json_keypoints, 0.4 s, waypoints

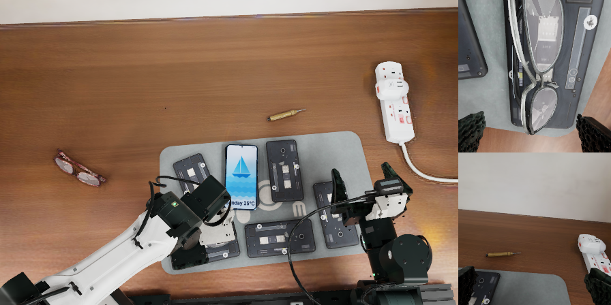R 244 -236 175, 99 10 -9, 10 -99 6, 88. L 144 106 54, 0 0 -100, -98 -19 0, 71. Camera 35 20 886, 34 0 -94, -3 -100 -1
{"right": {"points": [124.6, -247.3, 185.5, 238.0, -182.1, 172.2, 249.1, -289.0, 178.2]}, "left": {"points": [143.7, 105.3, 174.3, 99.2, 97.3, 54.3, 188.1, 114.4, 54.3]}}

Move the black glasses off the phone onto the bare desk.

{"right": {"points": [124.6, -247.3, 185.5, 238.0, -182.1, 172.3, 249.1, -289.0, 178.3]}, "left": {"points": [142.6, 104.7, 149.3, 98.1, 96.4, 29.3, 186.3, 115.9, 29.3]}}
